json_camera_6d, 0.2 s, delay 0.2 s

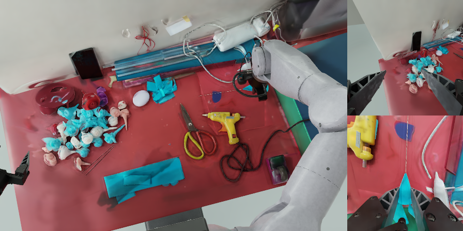R 269 -95 1296, 0 23 97, -15 -96 22, 19. L -449 105 1076, 13 -64 75, 98 18 -2, 83. Camera 1274, 0 -23 -97
{"right": {"position": [0.269, -0.095, 1.296], "rotation": [-0.989, 0.146, -0.038, -0.151, -0.963, 0.223], "gripper": 0.019}, "left": {"position": [-0.449, 0.105, 1.076], "rotation": [0.121, -0.745, -0.656, 0.984, 0.179, -0.023], "gripper": 0.083}}

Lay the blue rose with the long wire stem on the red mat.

{"right": {"position": [0.271, -0.093, 1.313], "rotation": [-0.989, 0.147, -0.035, -0.151, -0.960, 0.234], "gripper": 0.042}, "left": {"position": [-0.449, 0.105, 1.076], "rotation": [0.121, -0.745, -0.656, 0.984, 0.179, -0.023], "gripper": 0.083}}
